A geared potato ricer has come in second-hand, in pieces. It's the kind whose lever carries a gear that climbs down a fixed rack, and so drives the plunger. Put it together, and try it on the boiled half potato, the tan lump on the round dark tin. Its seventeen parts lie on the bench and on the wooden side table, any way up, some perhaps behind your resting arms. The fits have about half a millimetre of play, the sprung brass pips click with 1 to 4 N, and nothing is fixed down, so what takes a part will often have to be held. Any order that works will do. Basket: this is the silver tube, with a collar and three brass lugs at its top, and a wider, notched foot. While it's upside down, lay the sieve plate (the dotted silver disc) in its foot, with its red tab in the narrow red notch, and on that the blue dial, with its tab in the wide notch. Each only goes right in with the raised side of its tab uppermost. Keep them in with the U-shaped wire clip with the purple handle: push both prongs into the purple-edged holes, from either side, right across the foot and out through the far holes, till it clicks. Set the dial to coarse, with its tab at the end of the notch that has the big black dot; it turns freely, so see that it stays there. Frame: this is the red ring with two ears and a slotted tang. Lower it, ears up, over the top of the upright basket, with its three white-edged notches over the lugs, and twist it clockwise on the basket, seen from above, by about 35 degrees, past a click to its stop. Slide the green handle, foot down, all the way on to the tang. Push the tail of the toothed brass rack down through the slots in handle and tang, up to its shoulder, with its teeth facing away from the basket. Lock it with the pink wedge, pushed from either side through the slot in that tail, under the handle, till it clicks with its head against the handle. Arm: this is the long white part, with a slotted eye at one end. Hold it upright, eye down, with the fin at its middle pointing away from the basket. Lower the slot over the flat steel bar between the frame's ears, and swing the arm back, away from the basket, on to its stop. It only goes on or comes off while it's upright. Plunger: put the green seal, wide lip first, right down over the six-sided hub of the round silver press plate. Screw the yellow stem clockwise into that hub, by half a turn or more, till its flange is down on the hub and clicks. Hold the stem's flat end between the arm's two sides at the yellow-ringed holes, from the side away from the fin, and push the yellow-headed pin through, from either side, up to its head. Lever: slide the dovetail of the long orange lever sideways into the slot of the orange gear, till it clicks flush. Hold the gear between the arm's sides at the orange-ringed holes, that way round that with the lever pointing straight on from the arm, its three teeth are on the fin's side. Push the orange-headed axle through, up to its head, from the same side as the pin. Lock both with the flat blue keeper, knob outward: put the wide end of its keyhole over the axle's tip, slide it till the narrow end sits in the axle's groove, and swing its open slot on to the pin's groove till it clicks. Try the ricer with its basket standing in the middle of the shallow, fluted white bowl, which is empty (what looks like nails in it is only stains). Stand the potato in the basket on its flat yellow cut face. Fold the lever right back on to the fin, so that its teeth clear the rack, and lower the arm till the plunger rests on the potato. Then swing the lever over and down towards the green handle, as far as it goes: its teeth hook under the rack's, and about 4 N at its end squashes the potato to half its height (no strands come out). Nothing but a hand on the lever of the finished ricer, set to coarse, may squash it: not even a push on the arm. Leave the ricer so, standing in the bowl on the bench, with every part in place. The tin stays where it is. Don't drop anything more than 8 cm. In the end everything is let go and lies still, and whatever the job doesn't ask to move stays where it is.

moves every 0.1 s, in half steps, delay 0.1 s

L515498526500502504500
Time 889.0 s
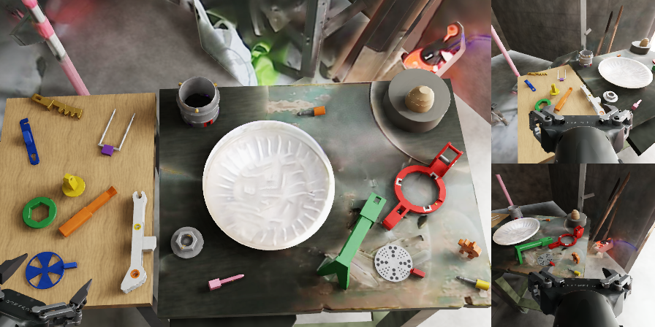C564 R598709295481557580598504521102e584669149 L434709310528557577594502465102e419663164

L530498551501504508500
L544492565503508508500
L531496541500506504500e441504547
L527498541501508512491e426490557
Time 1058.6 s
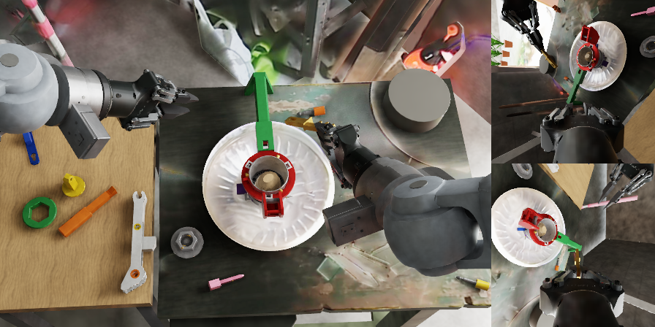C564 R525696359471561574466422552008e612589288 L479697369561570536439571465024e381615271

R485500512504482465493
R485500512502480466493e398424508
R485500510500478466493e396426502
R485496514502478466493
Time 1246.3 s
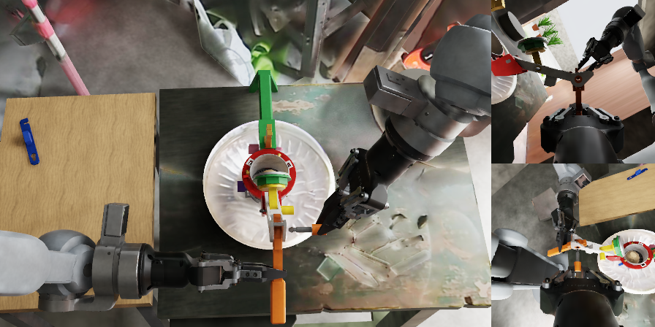C564 R523692316451581469499535594014e621595284 L513698303600502498501410457012e393619288

hold
R498500500498498500490 L500500502
R496500500498496498490
Re481482508
Re486484504
R502502502
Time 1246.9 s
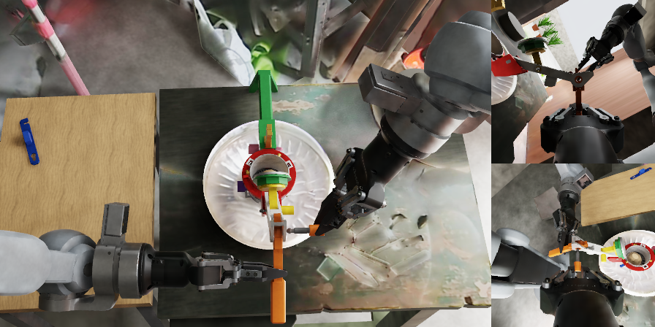C564 R523692316452581467497536593014e619594285 L514698303600502498501410457012e393619288

hold
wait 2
R496500500500502498490
R494498499500504498490
R490498497
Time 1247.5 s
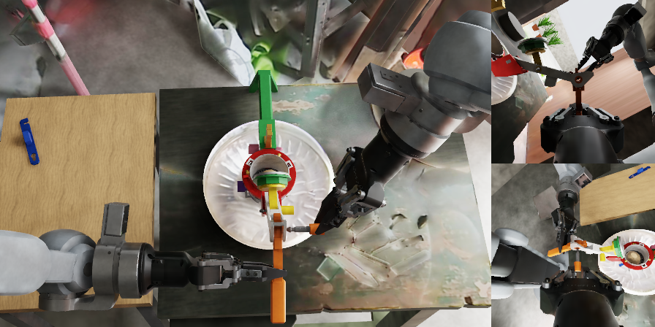C564 R522692316452582468499536593014e617592286 L513698303600502498501410457012e393619288

R488498497e476470503
R486498498e470464505
R492502499
R490502499
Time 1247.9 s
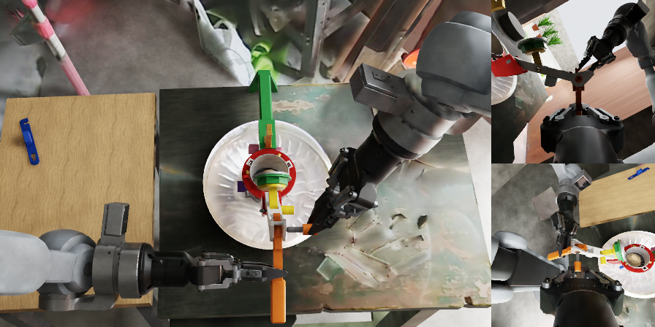C564 R520692316452582468499536593014e614588286 L513698303600502498501410457012e393619288

R488500499
R492500499e478476503
R490500499e474472503
R492500501
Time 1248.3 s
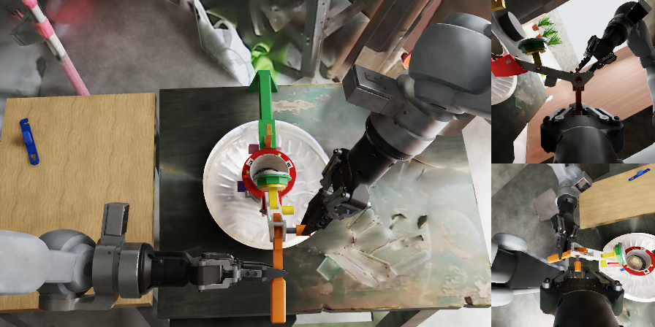C564 R518692316452582468499536593014e612586287 L513698303600502498501410457012e393619288

R494500501
hold
Re492490499
Re492490499
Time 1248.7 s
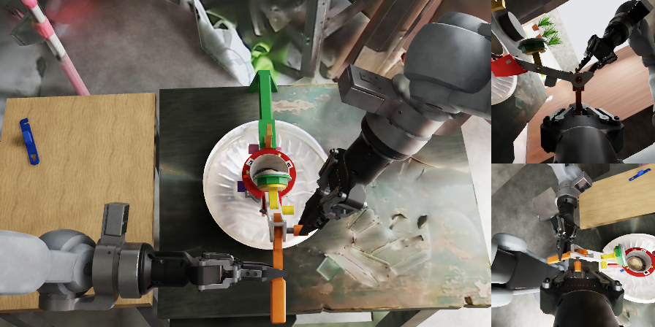C564 R517692316452582468499536593014e610584288 L513698303600502498501410457012e393619288

hold
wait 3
R496500500
R492500499
R488500499
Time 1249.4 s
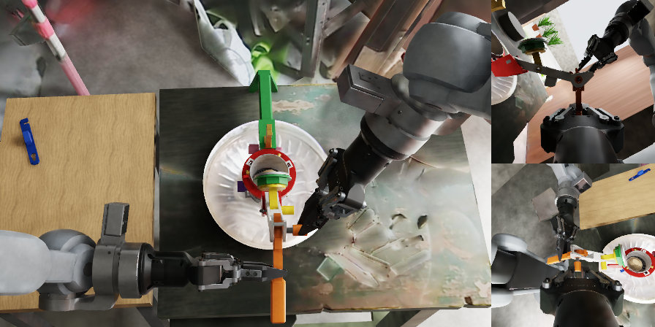C564 R516692316452582468499536593014e608583288 L513698303600502498501410457012e393619288

R486500500e480486504
R486500500e478484505
R490500499
R494500501
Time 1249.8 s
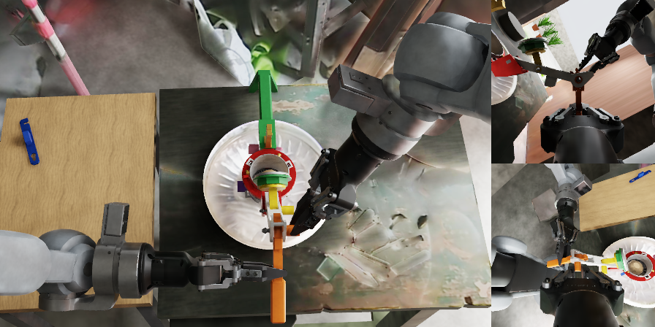C564 R514692316452582468499536593014e605582289 L513698303600502498501410457012e393619288

R496500500
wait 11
L500506504516496500490
L501514508532494498490
L499516510536496498490
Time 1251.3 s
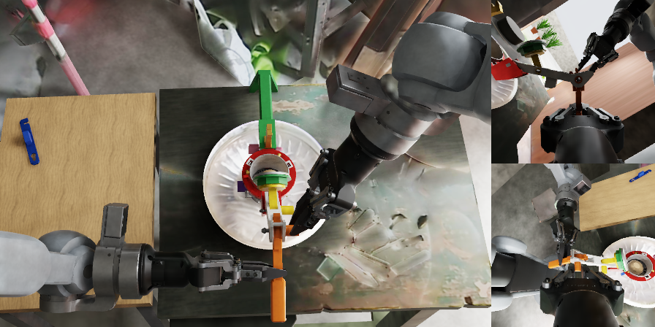C564 R514692316452582468499536593014e605581289 L514699304600502501502415447012e393620288

L499516512536500500490
L500514514538500502490
L500514514538500502490
L501508508522500499490
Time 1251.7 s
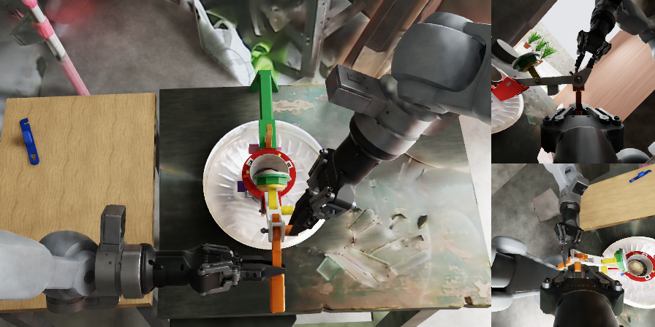C564 R514692316452582468499536593014e605581289 L513702307600502501502433426012e394623289

L501506508518500500490e488518485
L501508510524500501490e484520480
L499506512524498499490
L499504510522500499490
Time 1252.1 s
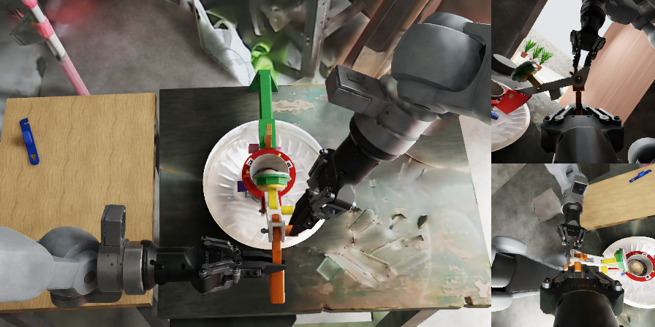C564 R514692316452582468499536593014e605581289 L513703308600501502502445417012e393626287

L499506510524500501490
L499506510524500501490e486520480
L501504506516500500490e479526472
hold
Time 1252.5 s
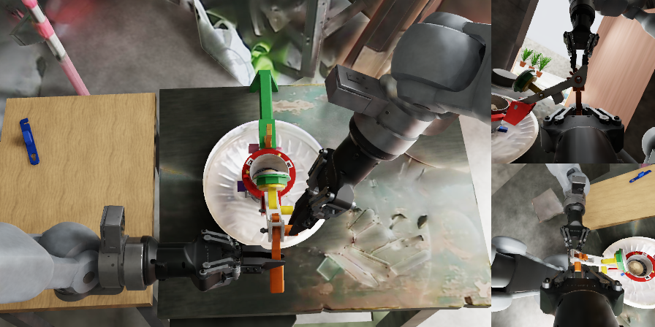C564 R514692316452582468499536593014e605581289 L513704310600502502503458409012e392628286

hold
hold
hold
L500500500500500500514
L500500500500500500511
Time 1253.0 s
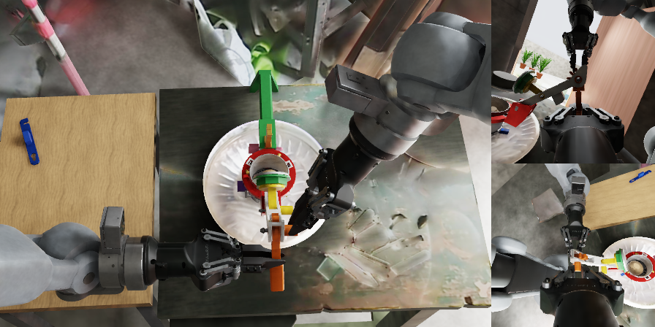C564 R514692316452582468499536593014e605581289 L513704310600501502503459409012e390629284

L500500500500500500509
hold
hold
hold
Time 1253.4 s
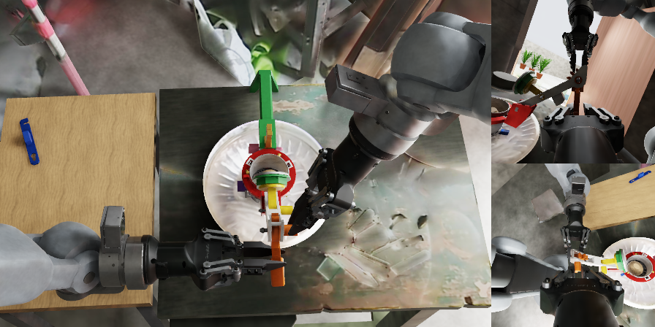C564 R513692316452582468499536593014e605581289 L514704310600501502503459409022e390629284

hold
L478502499
L458500499
L435502512499500510500
L430500520500502518500e454476437
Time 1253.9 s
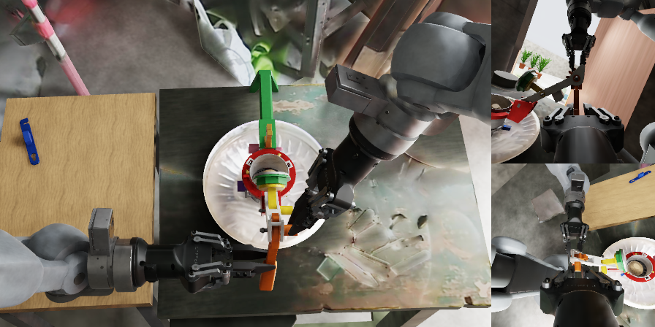C564 R513692316452582468499536593014e605581289 L506705309600504501503458409022e387628280

L452494520502500514500e464488448
L457494531500500520500
L450496536498504532500
L438492552502502536505
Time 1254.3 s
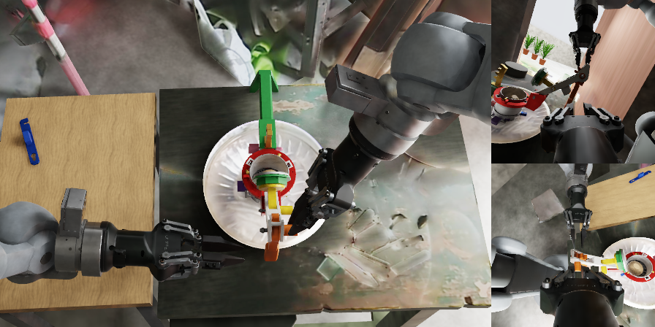C564 R513692316452582468499536593014e605581289 L495705315598522499508458410022e381622271

L439494547502502532505
L456496535501500522500
L454498536501500522505
L444504539499502528500
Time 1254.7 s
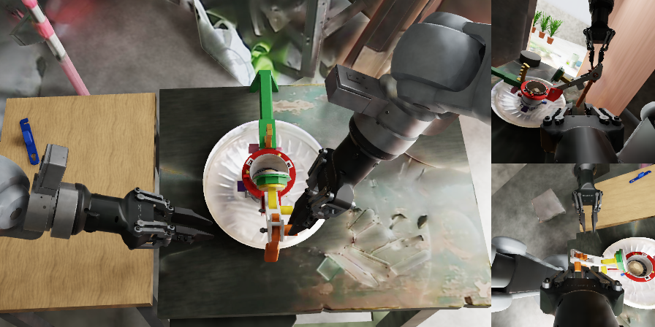C564 R513692316452582468499536593014e605581289 L485705321591541497515459410027e378617266

L447500544501502524500
L447502544501500524500
L441506545501502526500
L443502545501502524500
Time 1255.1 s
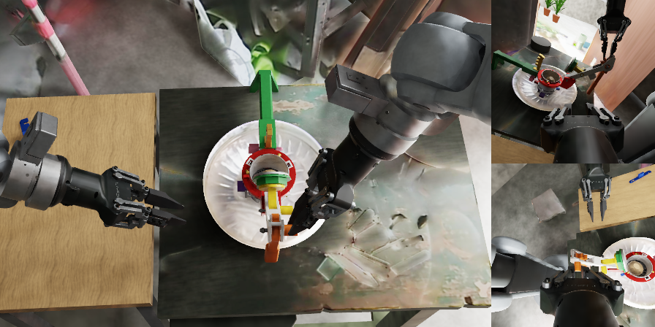C564 R513692316452582468499536593014e605581289 L474706329582557495520463410030e379613266

L441506545501500526500
L439508545499500526500
L439506547499502526500
L435510550501502526505
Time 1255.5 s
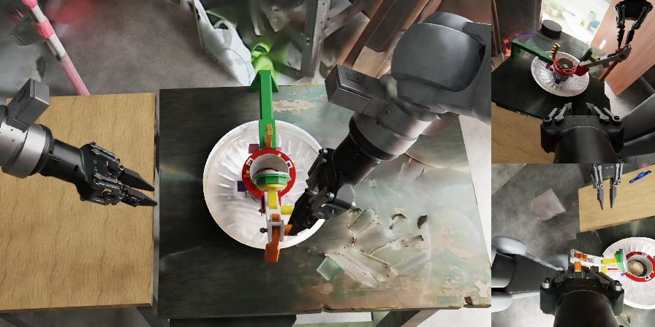C564 R513692316452582468499536593014e605581289 L463708337570571493526466409030e381610270

L435510548501500526505e515492524
L435512546499500526500e517492526
L463504532500500514500
L462506533500500516500
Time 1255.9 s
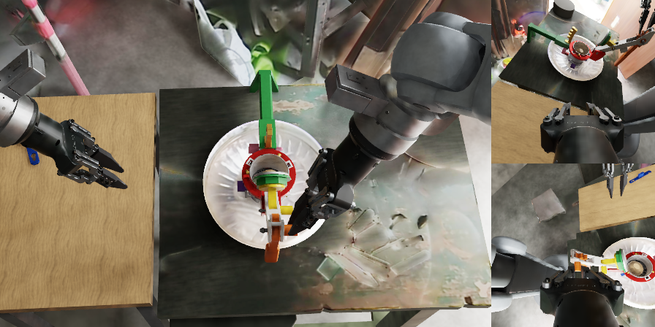C564 R513692316452582468499536593014e605581289 L452710345558581493530471409034e385607275

L446514534501502522500
L439514545501502526500
L459508531500500516500
L461508531500500516500
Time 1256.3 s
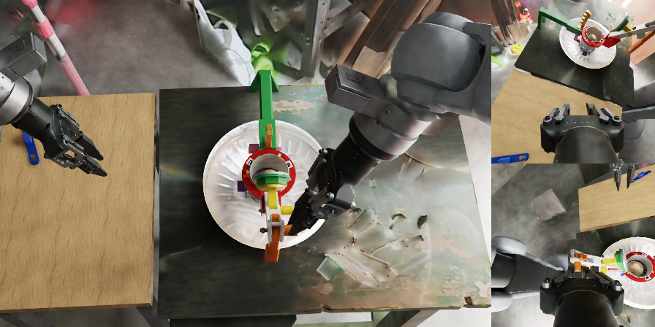C564 R513692316452582468499536593014e605581289 L443713351545589492532475409034e389605281

L446516534499500522500
L439518543499500526500
L437520544499500526500
L436520542499500528500
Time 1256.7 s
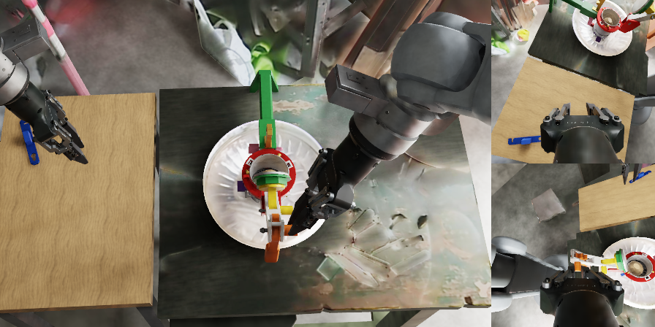C564 R514692316452582468499536593014e605581289 L432717359530595490535480408034e395603288

L438518539501500526500
L440520541501502528500
L436524542499502530500
L448520536499500526500
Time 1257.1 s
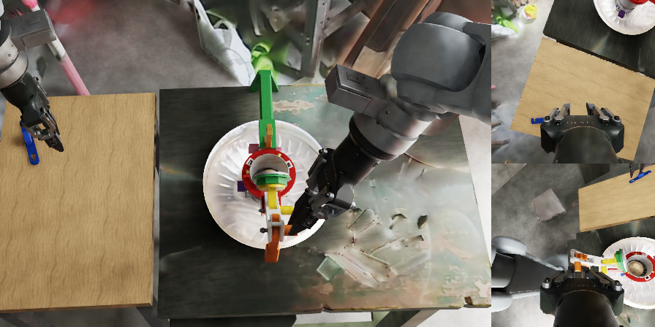C564 R514692316452582468499536593014e605581289 L420721366509599490536487408034e404604295

L447518532499500526500
L449518530499500526500
L459516529501500522500
L468510520502500514500
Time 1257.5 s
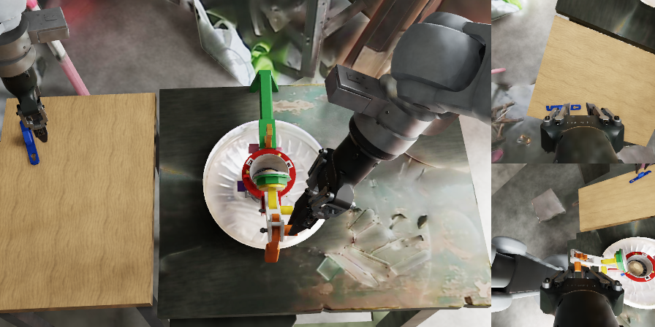C564 R514692316452582468499536593014e605581289 L411725372492599489537493408034e412606302

L474510517500500514500e533502520
L478510515500500514500e537502522
L480508514501502512500
L479506510501500510500
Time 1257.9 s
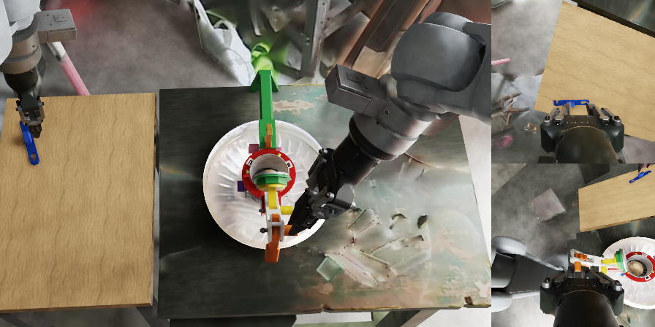C564 R514692316452582468499536593014e605581289 L407727375484598490537496407034e418608306

L485506508499500508500
L491504509499500508500
L487502508501500508500
L489504507501500506500
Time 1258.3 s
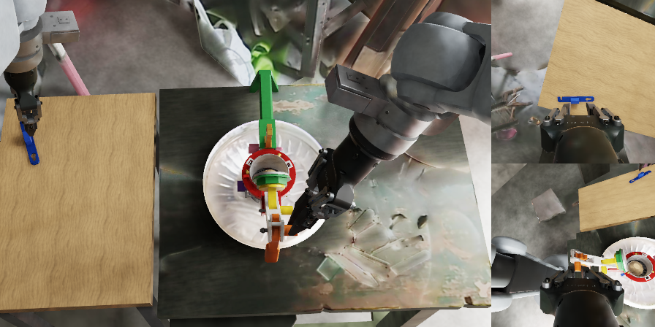C564 R514692316452582468499536593014e605581289 L405728377478597490537498407034e421609307

L489504505501500506500
L493504505
L496500504e515498506
Le513496505
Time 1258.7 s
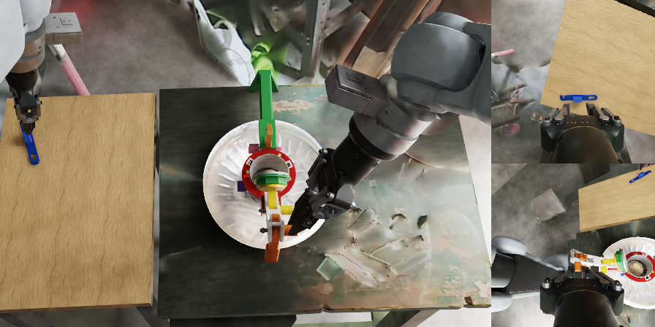C564 R514692316452582468499536593014e605581289 L404729377476597489538499407034e422610308

L496496502
L498496504
hold
hold
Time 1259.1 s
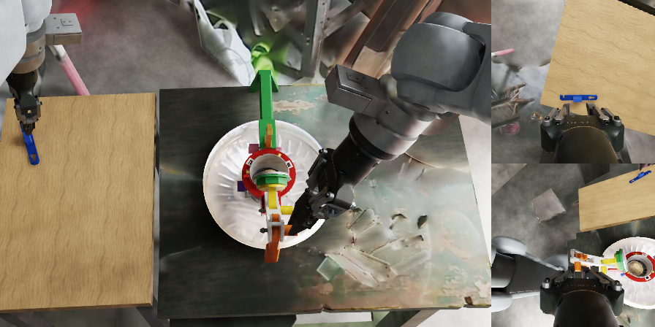C564 R514692316452582468499536593014e605581289 L403729377475596490537500407034e423610309

hold
L494514501
L492526499
L493528495
L496522498
L494518501
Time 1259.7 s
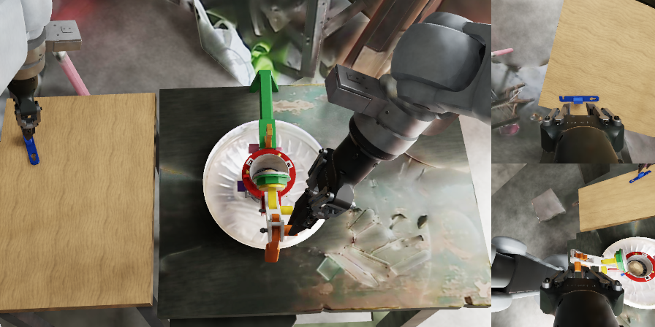C564 R514692316452582468499536593014e605581289 L402733377475596490537500407034e423613309

L494518499
L498510500
L500508498
L500510500
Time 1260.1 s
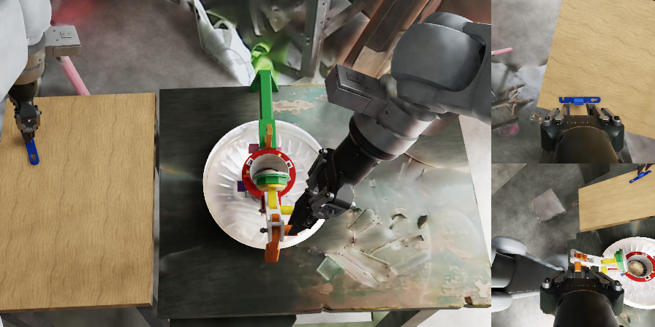C564 R514692316452582468499536593014e605581289 L401736377475596490537500407034e424615309

L498514498
L498512498
L500508500e508498503
L500508500e508496503
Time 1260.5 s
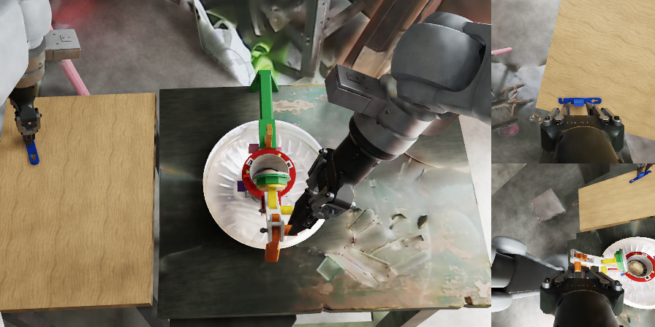C564 R514692316452582468499536593014e605581289 L401738376476597490538499407034e424616309

L494502501
L496500500
L500502500500500500466
L500502500500500500466
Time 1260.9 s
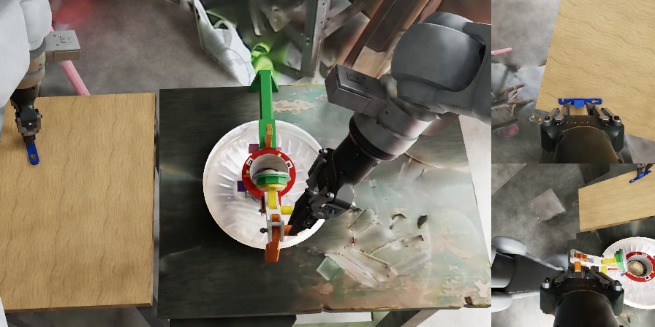C564 R514692316452582468499536593014e605581289 L401738377476596490537500407025e425616310

L500502498500500500476
L500500498500500500480
L500500498500500500480
L500502498500500500480
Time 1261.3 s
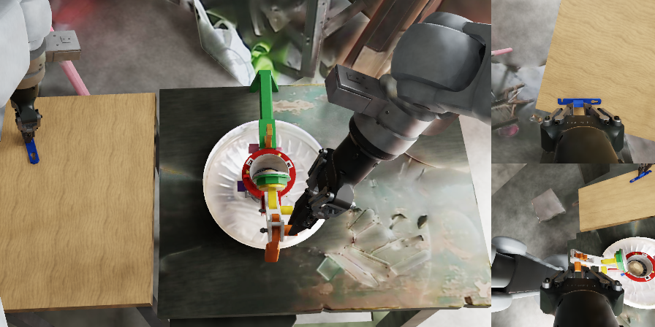C564 R514692316452582468499536593014e605581289 L401738377475596490537500407021e425615310

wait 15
L500478500
L500454500
L519438494499496488490
L538436481495492476490
